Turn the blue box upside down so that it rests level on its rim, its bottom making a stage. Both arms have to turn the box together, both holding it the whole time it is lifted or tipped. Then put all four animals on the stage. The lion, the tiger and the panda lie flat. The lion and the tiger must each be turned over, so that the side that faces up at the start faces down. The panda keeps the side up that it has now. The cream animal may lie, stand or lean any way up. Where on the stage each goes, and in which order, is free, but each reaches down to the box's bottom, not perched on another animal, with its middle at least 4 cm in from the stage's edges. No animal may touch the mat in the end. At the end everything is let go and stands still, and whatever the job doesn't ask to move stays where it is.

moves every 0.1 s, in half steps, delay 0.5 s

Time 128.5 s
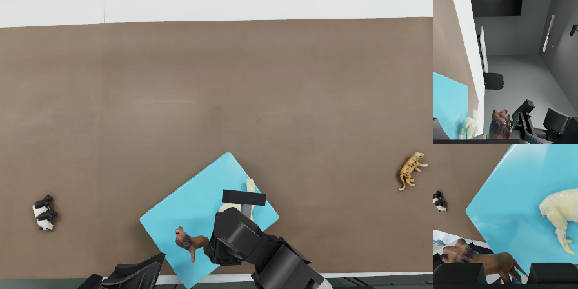C582 R491669212448585508585552494012 L463662210533491594501400491052

R506514492549480475490 L426532518491488554512
R513512493547480474490 L429518519492488549500
R513506496549480475490 L430506520492490547500
R514502497549480475490 L430504520489490546500
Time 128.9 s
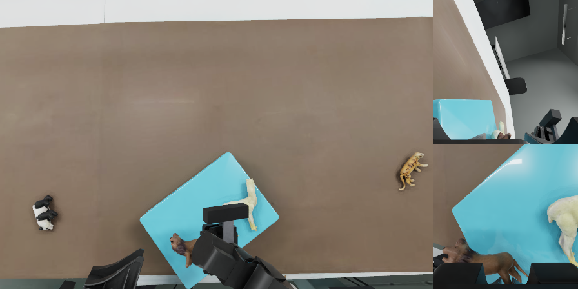C582 R489676210459588522591540512012 L451668212528503596528404495057

R517496497549480475490 L428508520486490546500
R518494499547480474490 L429508519485490545500
R520496500541482474490 L428510517484490544500
R521498502536486477490 L426510518482490542500
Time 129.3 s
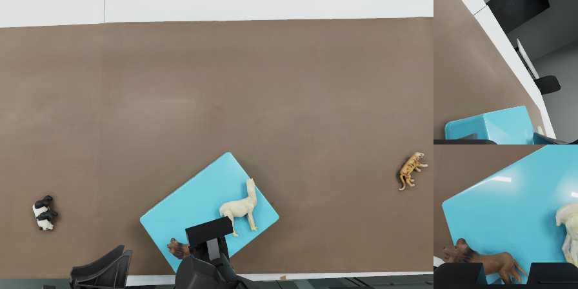C582 R487682209467587537593523528012 L439676212520518596553415505074

R521498502524490482490 L425514517479492542500
R521498502516494488490 L425516517478492541500
R520498500509496492490 L423520516474494539500
R520498498506496494490 L423520516471494536500
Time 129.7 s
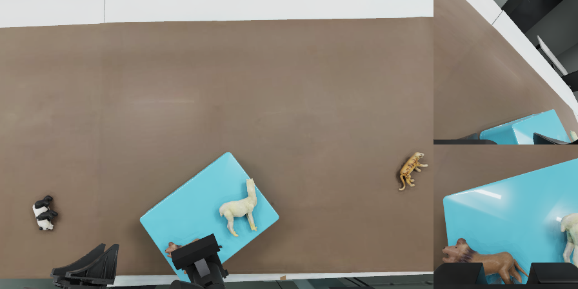C582 R486683208471580553591506540012 L428680213509531595570430516074

R518498496503496494490 L422518514471494533500
R517498495503496494490 L423520513470496532500
R517496495503496494490 L423518513470496529500
R514498495503496494490 L423520513467496526500
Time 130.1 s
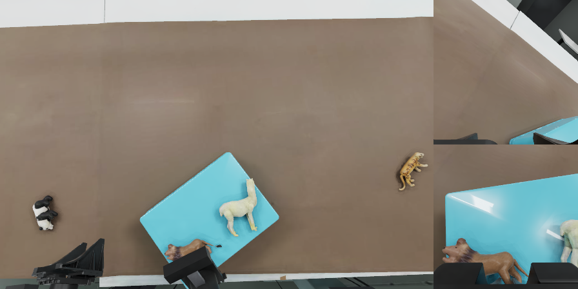C582 R486684208473575560589496545012 L416682215498542591580446527074

R507496496 L422520511467498523500
R503496494 L419522511467500521500
R501496496500500500523 L419520511467500518500
R500496497499500501523 L421522510466502516500
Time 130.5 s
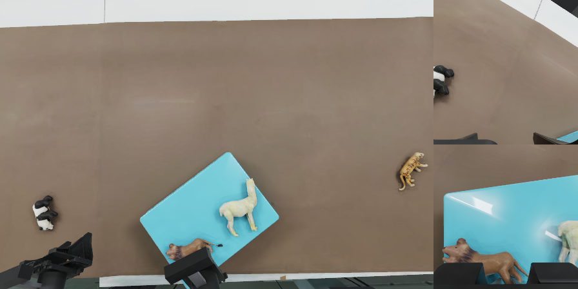C582 R487684208474575561589495545012 L404687216487555582585463538074

R500496497499500501521 L423522510466504514500
R497496497 L421522510466506511500
R493490493 L422522509466508508500
R486486488500498500500 L425522509467510506500
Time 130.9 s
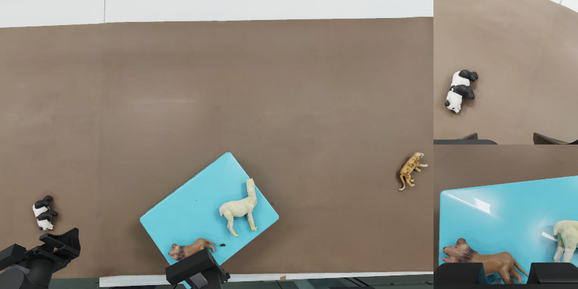C582 R489684208475575562589492546012 L393692217479567572586478546074

R488456484 L438520507470512504500
R483428480501500507500 L445518506473514501500
R482428481501500507500 L452514505477512502500
R500446497503502509500 L465508504484508501500
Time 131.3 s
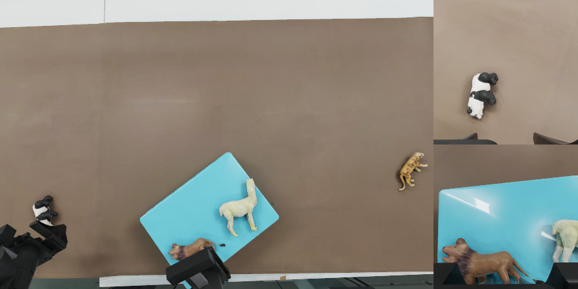C582 R489684208475575561588491546035 L382696218476577559587490549074

R520468514501504507500 L474506502489506503500
R549496525497510503500 L479504501491502503500
R566500531496514504500 L480506500491500503500
R576502538497520506500 L480506500493498501500
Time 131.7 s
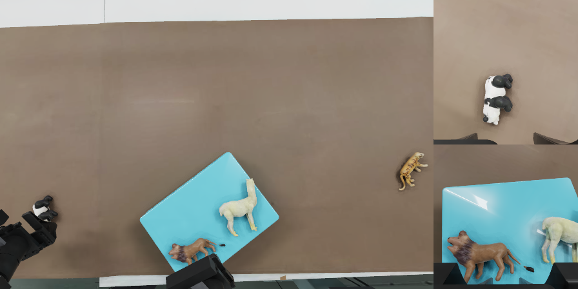C582 R492675205477576561588489547035 L374699218479585549589496545074

R549504525497514506500 L480506500493498501500
R545512521494514506500 L483504500494498503500
R551520524494516506500 L490502498
R569524531494522506500 L494500500
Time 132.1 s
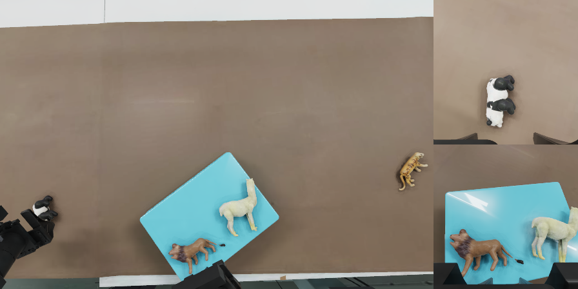C582 R497670205477575562588490546035 L372699219481586547591497542074

R548516523496518507500 L496500499
R546512522494516508500 L496500499
R551516524494516508500
R567522529493520507500
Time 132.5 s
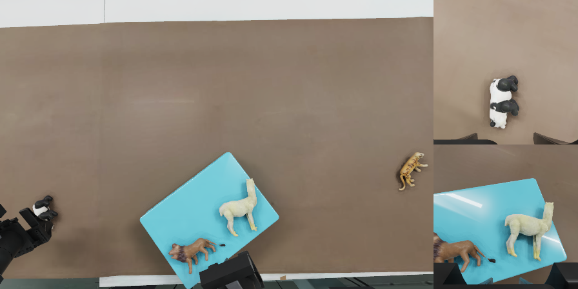C582 R508670210481575563592491539035 L371699219481587545591498542074

R546516522496516507500
R544518519494516508520
R549520522494516508520
R566524528493520507509
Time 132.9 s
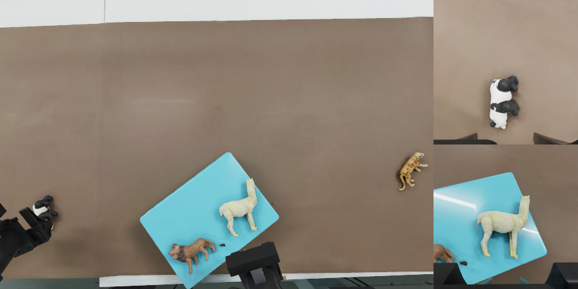C582 R519673214486576564595491531035 L370699219481587545591498542074

R545518523494516506500
R542518521496514507500
R549520522494514508500
R567524527493518507500
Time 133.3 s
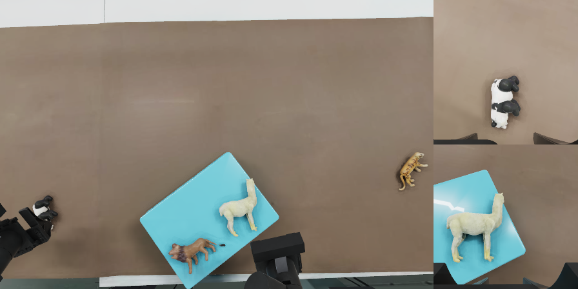C582 R530675218491576564597493522051 L370699219480587545590499543074

R546518522494512506500
R542518521494510506500
R549522522494510506500
R569526528493516504500
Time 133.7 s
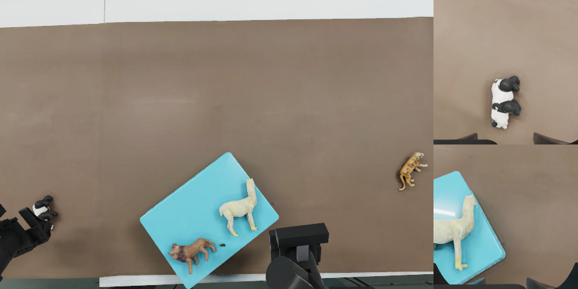C582 R541677221496577564599494513055 L370699219480587545590499543074

R548520521494510503500
R545518521494508506500
R551520524494510506500
R569524528494514506500
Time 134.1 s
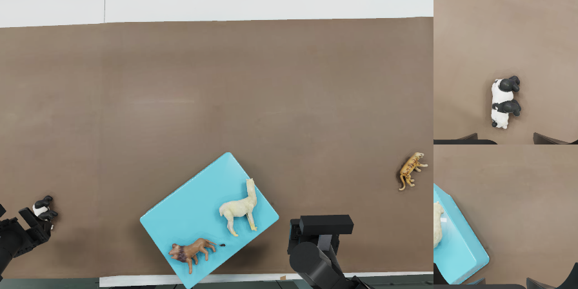C582 R551679225501577563600496503055 L370699219480587545590499543074

R546520522496510504500
R545520521494508503500
R551520524494508506500
R569524531494514506500
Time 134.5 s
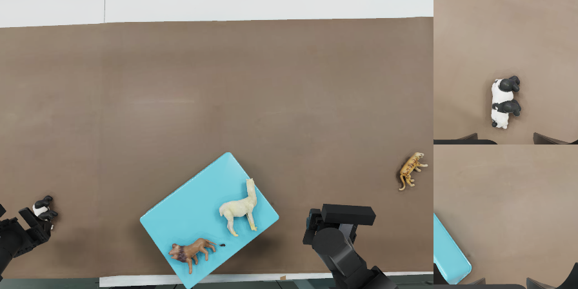C582 R562681229506578562600497494055 L370699219480587545590499543074

R548520521496508504500
R545520521496508504500
R552524525494510506500
R569526531494514506500
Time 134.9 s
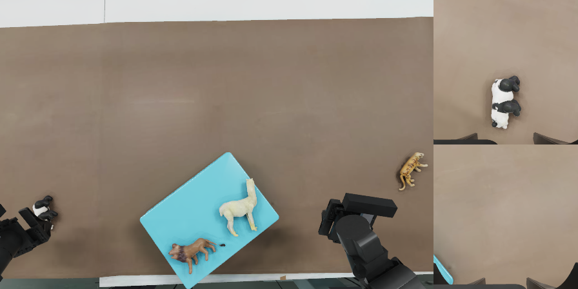C582 R573684233511579560599497485055 L370699219480587545590499543074

R549526522493508504500
R546532522491508503500
R552538525490508504500
R570544532490514504500
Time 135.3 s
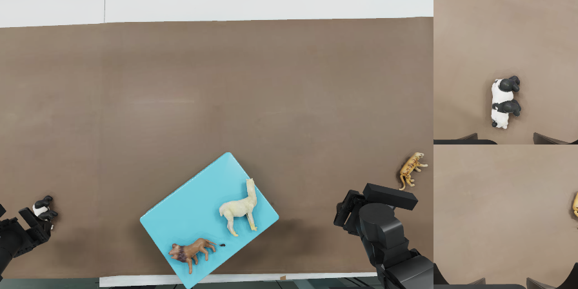C582 R584686236515580558597498477055 L370699219480587545590499543074

R549540525490508504500
R548536526491508506500
R552534533493510507500
R570536541493514507500
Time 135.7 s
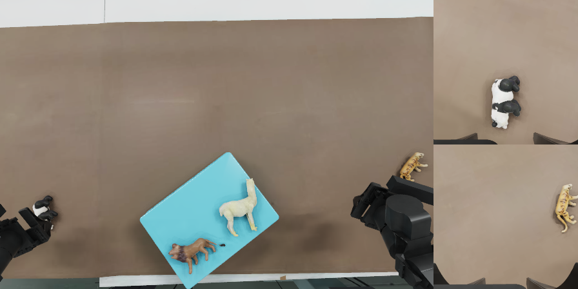C582 R594686240520580557595499468055 L370699219480587545590499543074

R550526538494510506500
R549516545499508504500
R550512549501508504500
R560516551500512506500
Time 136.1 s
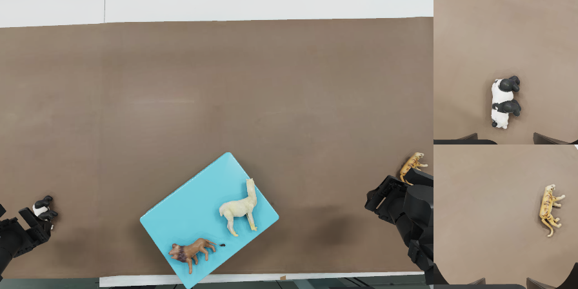C582 R605689242524581553592499460055 L370699219480587545590499543074

R553520543500510506500
R542518540500508506500
R533514537500506506500
R530512537500506506500
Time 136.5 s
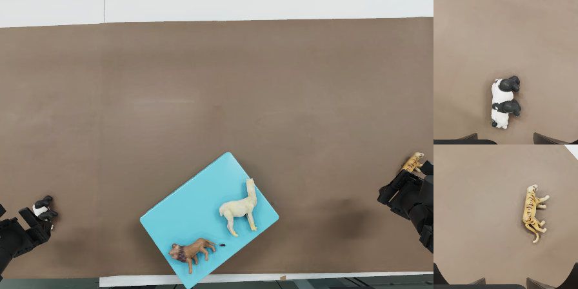C582 R616693244528583548588498453055 L370699219480587545590499543074

R526512533500506506500
R521514530500504506500
R518516527500504506500
R517516526497504506500
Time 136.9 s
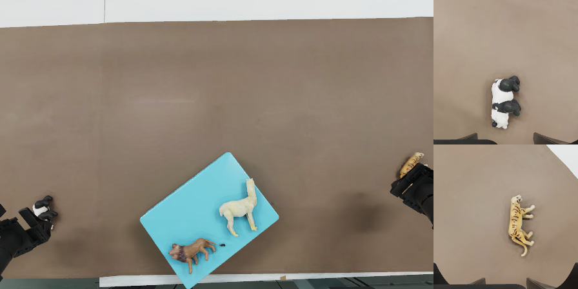C582 R625695247531584545584498446055 L370699219480587545590499543074

R518516527499504504500
R518514527500506506500
R512514524500504506500
R509512524500502506500
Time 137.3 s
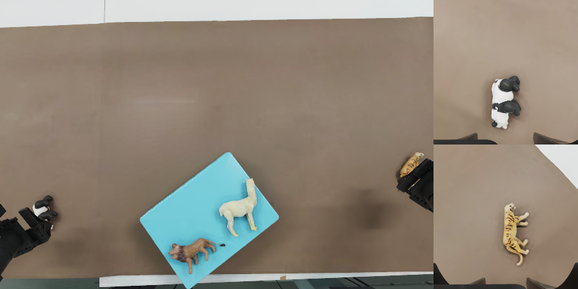C582 R629695249532584544582498443055 L370699219480587545590499543074

R505512523
R504514521
R502514520
R502514520
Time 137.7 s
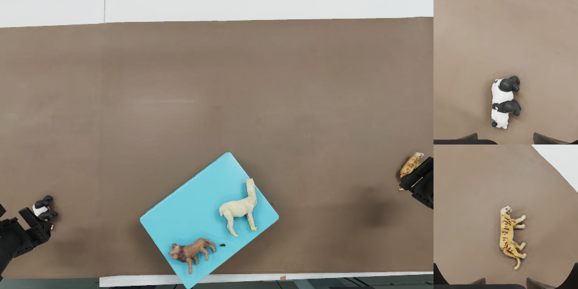C582 R631696250533584543581498442055 L370699219480587545590499543074

R501512516
R501506510
R500500506
R500498503
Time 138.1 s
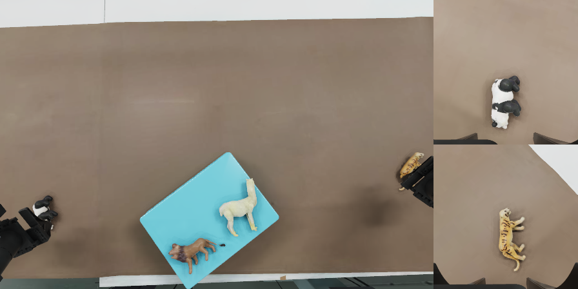C582 R632696251533584543581498441055 L370699219480587545590499543074

hold
hold
hold
R518514519 L491516520
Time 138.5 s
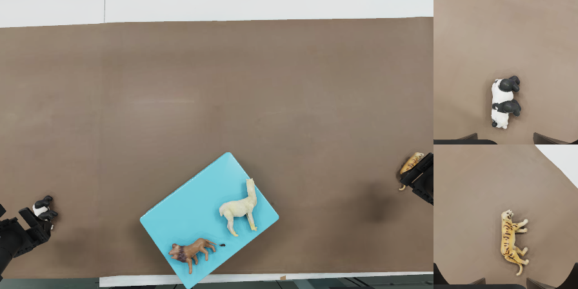C582 R632698253531585542581499441055 L370699219480587545590499543074

R535528536 L482532539
R542544543 L479546548500502500500
R539554537 L481550544
R526552527 L484546532
R518548522 L488544525
R510538513 L491536517
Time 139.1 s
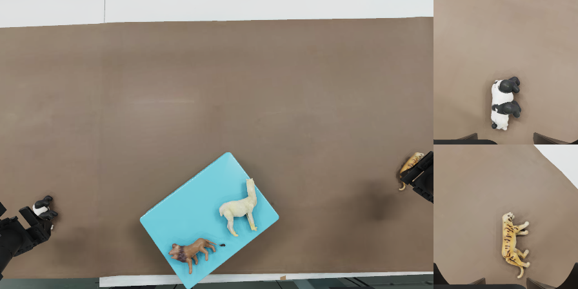C582 R633698255531585543581500441055 L369701220480587544590499543074

R507532510 L496534507
R504524504 L497528500
R503518500 L500526494
R503514497 L502522490
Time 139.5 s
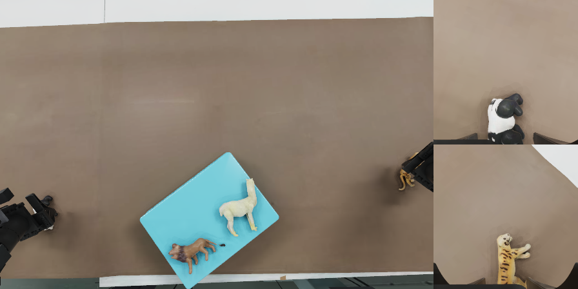C582 R640707261532585542579501439055 L366709227480588544590499543074

R501510496 L503518489
R500510494 L504518487
R500510494 L502518487
R500510494 L502518487
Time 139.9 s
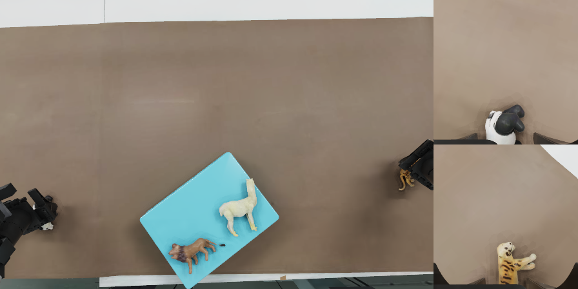C582 R641712263531585543580501439055 L365713230479587545590499543074

R500510494 L503518489
R499510493 L504516487
R499508493 L504512490
R497506494499502499460 L503506494499502499460
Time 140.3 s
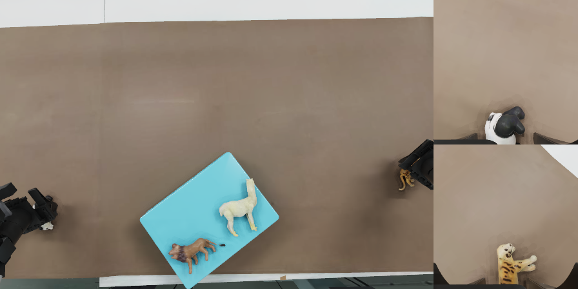C582 R641712264531585543580501440055 L365713231479587546590499543074

R497506494497502500460 L501502499501502499460
R499506493497502500461 L501500499501502499460
R496506493499502501477 L503500500501502499460
R497506491497502500478 L503500500500502500460
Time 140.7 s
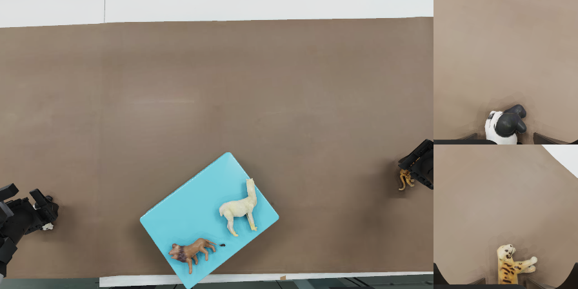C582 R641713264531585543581500441055 L365715230479587544591500542074

R497506491497502500478 L503500500500500500460
R500474503504502499490 L498472510507500502490
R503442511509502497490 L494444520511500503490
R503406509509502497490 L494406517511500503490
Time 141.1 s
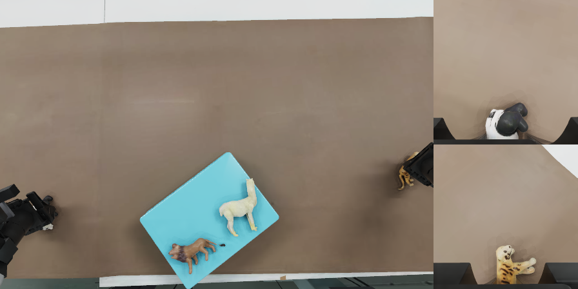C582 R641712264531585543581500441023 L365715229480587544591500542046

R501370507510500496490 L494370517513500504490
R507372527520500495490 L487378532520500509490
R512380544528500492490 L485408537522500509490
R511404540526500492490 L491448522513500504490
R507428527520500495490 L496466513507500504490
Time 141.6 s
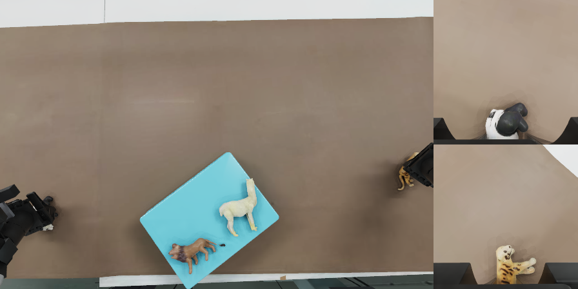C582 R641712262531586541581499441023 L366715228481588543591499542046

R507434524517500495490 L494466514507500504490
R507434524517500495490 L493464515508498503490
R507438524517500495490 L494466514508498503490
R504452518513500496490 L494474511507498504490
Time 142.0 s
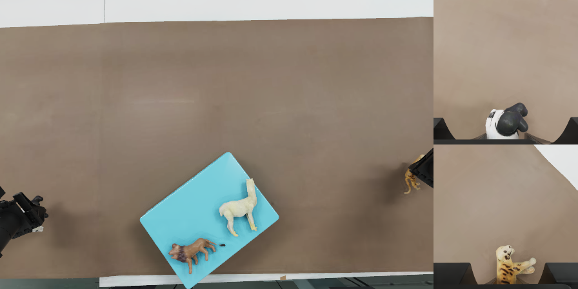C582 R640705261530587540581499441023 L365703229480587546591499541046

R503476509507500499490 L496484504
L499492501
R499510499
R499510499
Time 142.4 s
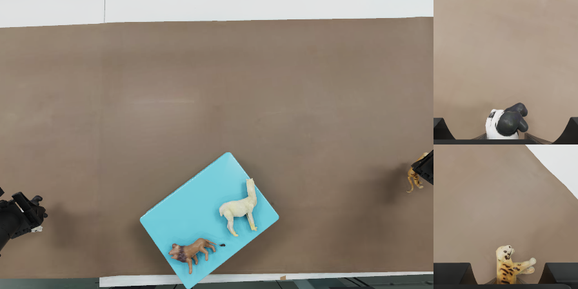C582 R641701263531585543581500441023 L365702230480586547591499541046

R499510499
R500510497
R500510497
R499510499
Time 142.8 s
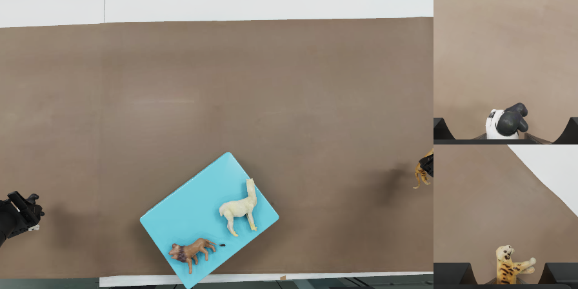C582 R641695265532582547581502441023 L365699231479585549591499541046

R499510499
R499508499
R500508497
R500508497
R499508499
R499508499
R500508497
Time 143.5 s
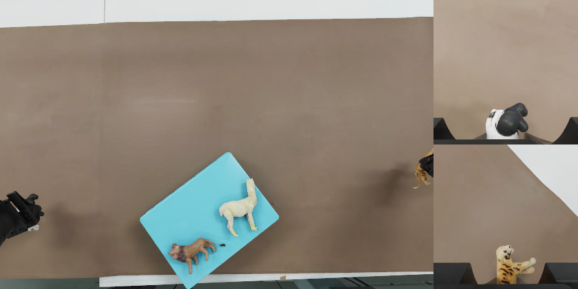C582 R641695265532582547581502441023 L365699231479585549591499542046

R500508497
R500508497
R487504496501490499490 L528494498500506500490
R475498491504480496490 L558488497499512499490
R473494487504480496490 L559490498500512500490
R469472488509476494490 L569494497499512499490
R462452498514472495490 L574498490496510499490
R455446496516468493490 L587500486494510497490
R462454498511474495490 L564504488496506499490
R459460492511472495490 L561506486496504499490
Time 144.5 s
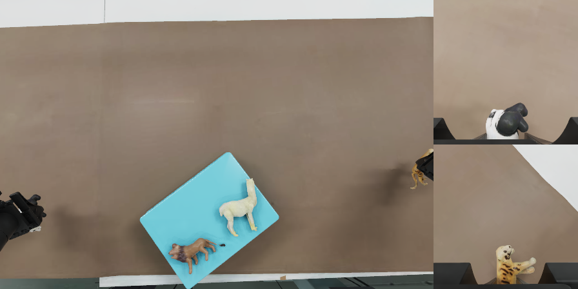C582 R641699264531582547582502443023 L369696231480584550592499539046

R455464491513470493490 L567506483494506500490
R446462488513468493490 L584504483493508498490
R458460494510474493490 L562506487494506500490
R458458494513472493490 L560502490496504499490
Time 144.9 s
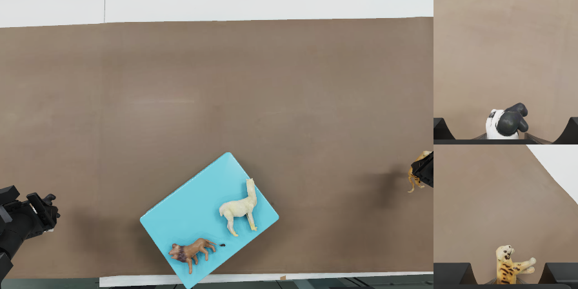C582 R637697263527580553588502452023 L381693232484584552595499532046

R456460492513470493490 L565496493497504500490
R448460486514466492490 L584488494499508499490
R456464492513472493490 L562486501
R458464491513472493490 L559488501501504499490
